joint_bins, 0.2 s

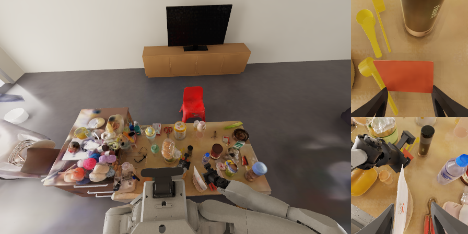R joints -46 -111 88 152 -77 -12 -20, 299 -273 304, 63 33 -71, 46 -89 0, 46. L joints 12 7 -53 -94 55 50 -56, 478 -144 53, 53 -16 -83, -35 -94 -5, 55. Camera -50 -58 1395, 64 -1 -77, -3 -100 -2

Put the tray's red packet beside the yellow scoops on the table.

128 128 128 128 128 128 128 130 131 129 127 133 128 125 132 142
